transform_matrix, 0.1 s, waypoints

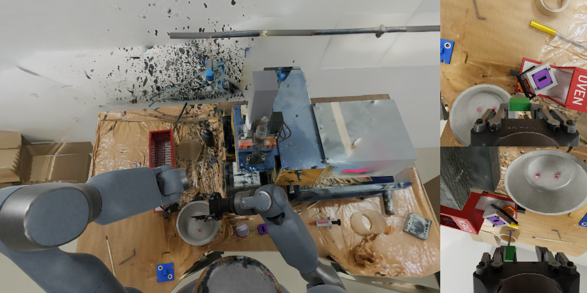R 344 100 181, 12 83 -55, -96 -4 -27, 49. L 367 168 182, 15 7 -99, 94 29 16, 34. Camera 48 24 1187, 47 -3 -88, -5 -100 1
right matrix: 0.249 -0.962 0.116 0.344 -0.557 -0.044 0.830 0.100 -0.792 -0.271 -0.546 0.181; gripper: 0.049
left matrix: -0.295 0.944 0.147 0.367 0.955 0.288 0.068 0.168 0.022 0.161 -0.987 0.182; gripper: 0.034

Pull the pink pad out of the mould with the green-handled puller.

right matrix: 0.247 -0.963 0.112 0.344 -0.559 -0.047 0.828 0.100 -0.792 -0.267 -0.550 0.181; gripper: 0.050
left matrix: -0.538 0.842 0.049 0.408 0.843 0.535 0.050 0.200 0.016 0.068 -0.998 0.173; gripper: 0.000
